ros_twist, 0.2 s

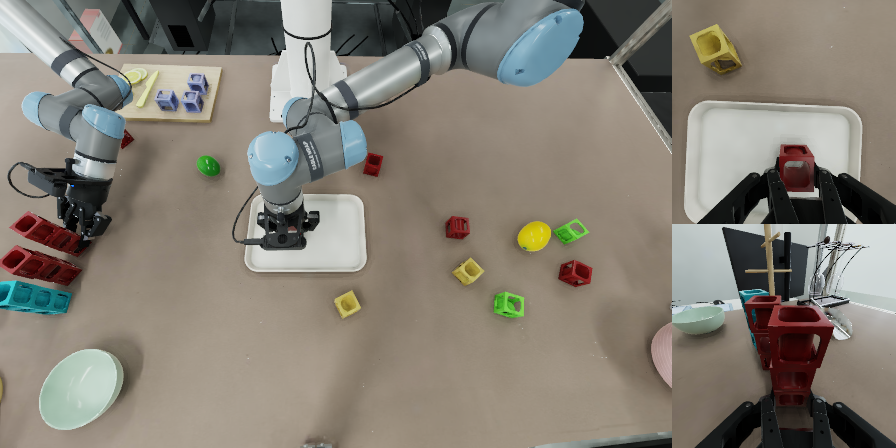R 520 -586 21, 70 -42 -57, -51 -86 1, 45. L 529 -53 44, -1 1 -100, -1 -100 0, 45. Camera 804 10 700, -41 7 -91, 5 100 5

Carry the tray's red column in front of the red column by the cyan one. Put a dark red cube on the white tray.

right_twist: {linear: {x: 0.003, y: -0.003, z: -0.001}, angular: {x: 0.00, y: 0.00, z: 0.00}}
right_gripper: {position: 0.062}
left_twist: {linear: {x: 0.000, y: 0.000, z: 0.000}, angular: {x: 0.00, y: 0.00, z: 0.00}}
left_gripper: {position: 0.005}
